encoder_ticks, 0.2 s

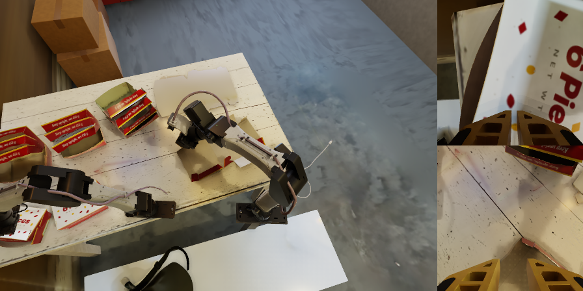R joints 49 85 74 -39 -15 -17, 228 104 221, 20 66 -73, 95 -31 -1, 20. L joints 99 117 91 -39 -9 -1, -102 708 94, -23 40 -89, 96 23 -14, 3. Camera -195 -41 989, 46 0 -89, 3 -100 2
2607,3014,2892,1608,1874,1857,20,3172,3375,3089,1601,1948,2042,3

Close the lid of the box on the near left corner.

2607,3014,2892,1608,1874,1857,20,3186,3383,3060,1616,1951,2050,2
